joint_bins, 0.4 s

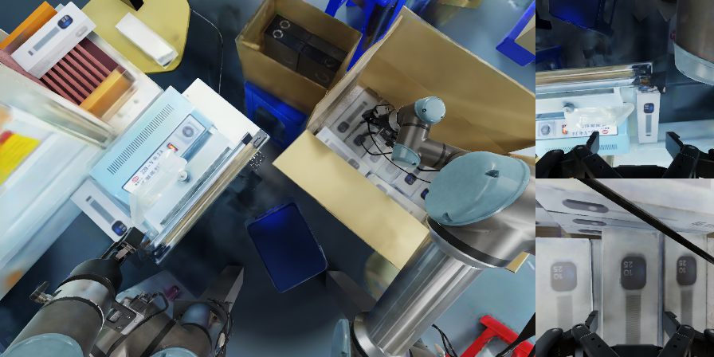R joints 73 -33 96 -157 -78 24, 686 -287 -190, 14 17 -97, 63 74 23, 88. L joints 55 -148 136 -82 -64 -81, 257 393 251, 30 32 -90, -74 68 0, 88. Camera 343 73 780, 14 3 -99, 5 -100 -2

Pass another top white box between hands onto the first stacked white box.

128 130 127 127 128 128 255 128 128 128 128 128 128 255
